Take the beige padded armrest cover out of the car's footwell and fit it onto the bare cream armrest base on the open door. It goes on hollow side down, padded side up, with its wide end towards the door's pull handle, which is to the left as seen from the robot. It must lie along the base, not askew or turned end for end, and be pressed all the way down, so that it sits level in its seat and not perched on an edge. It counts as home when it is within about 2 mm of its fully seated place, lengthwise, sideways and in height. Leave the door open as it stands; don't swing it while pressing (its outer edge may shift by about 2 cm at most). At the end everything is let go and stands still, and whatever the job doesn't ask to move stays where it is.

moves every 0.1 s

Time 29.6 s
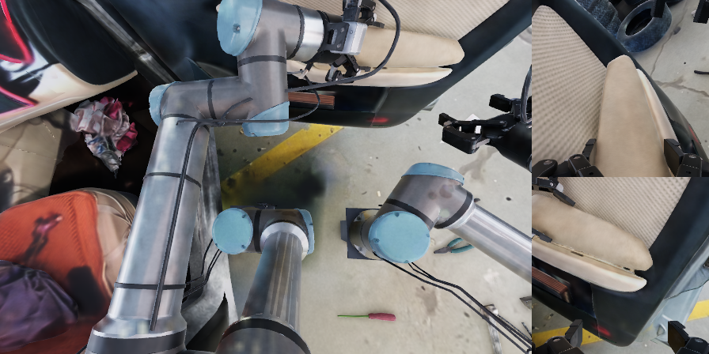C574 R576619306480564574595494530088 L538613340575560527477563426072

L500505500
L500505500
L500505500
L500505500
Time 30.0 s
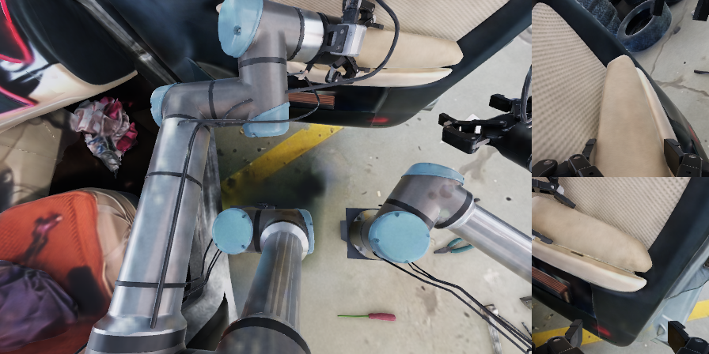C574 R576619306480564574595494530088 L538614340575560527477563426072

L500504500
L500503500
L500502500
hold
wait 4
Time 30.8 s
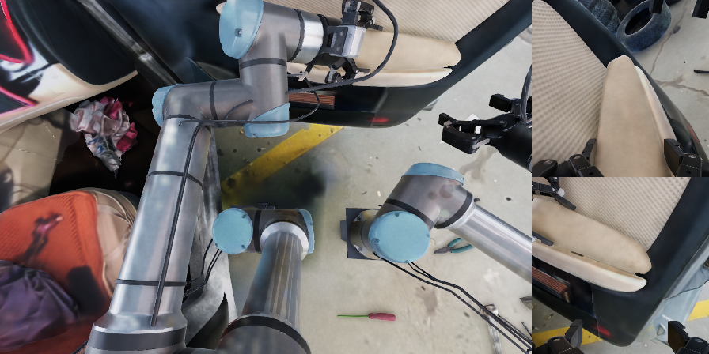C574 R576619306480564574595494530088 L538615340575560527477563426072

hold
L501500500500500500514
L501500500500500500506
L500500500500500500506
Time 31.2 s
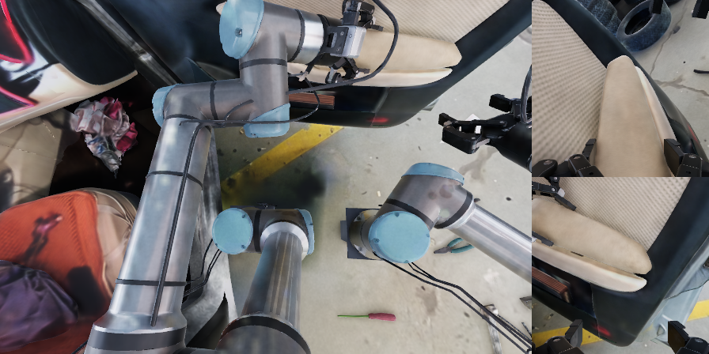C574 R576619306480564574595494530088 L538615340575560527477563426074

L500500500500500500506
hold
hold
hold
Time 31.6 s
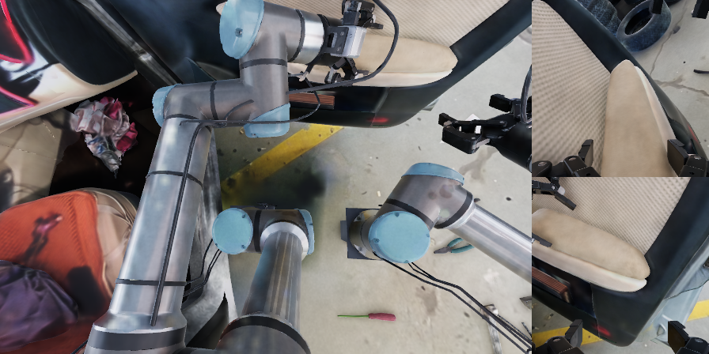C574 R576619306480564574595494530088 L538615340575560527477563426077

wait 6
L500497497
L499494495
L499489491
L499486488
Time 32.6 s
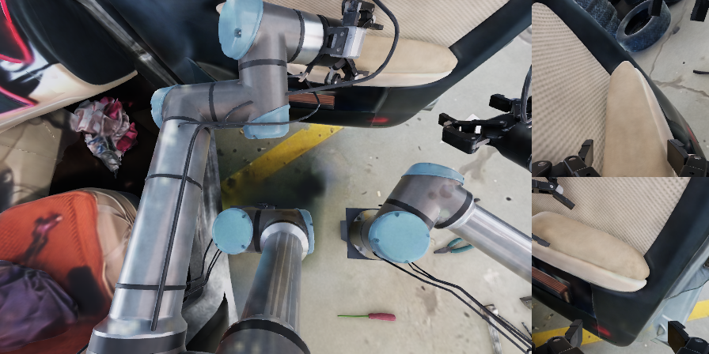C574 R576619306480564574595494530088 L538614339575560527477563425077

L498483486
L498482485
L498481484
L498482485
